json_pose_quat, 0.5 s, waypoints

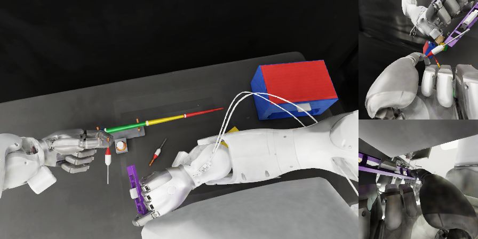R 246 131 180, -17 63 -75, 14 -74 -65, 6, tips -36 -87 192, -35 -99 191, -19 -77 100, 0 -79 94, 19 -84 81. L 421 176 262, -29 -96 1, 41 -13 -90, 1, tips -36 92 188, -36 99 188, -17 76 101, 2 78 95, 22 81 85. Camera 191 52 875, 38 -8 -92, -20 -98 0
{"right": {"position": [0.246, 0.131, 0.180], "rotation": [0.346, -0.932, -0.097, 0.056], "gripper": 0.006, "thumb": [-0.036, -0.087, 0.192], "index": [-0.035, -0.099, 0.191], "middle": [-0.019, -0.077, 0.100], "ring": [0.000, -0.079, 0.094], "little": [0.019, -0.084, 0.081]}, "left": {"position": [0.421, 0.176, 0.262], "rotation": [0.053, 0.255, 0.657, -0.707], "gripper": 0.001, "thumb": [-0.036, 0.092, 0.188], "index": [-0.036, 0.099, 0.188], "middle": [-0.017, 0.076, 0.101], "ring": [0.002, 0.078, 0.095], "little": [0.022, 0.081, 0.085]}}

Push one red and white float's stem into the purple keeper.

{"right": {"position": [0.247, 0.132, 0.182], "rotation": [0.346, -0.931, -0.097, 0.055], "gripper": 0.000, "index": [-0.034, -0.099, 0.191]}, "left": {"position": [0.427, 0.168, 0.238], "rotation": [0.054, 0.094, 0.588, -0.802], "gripper": 0.000}}
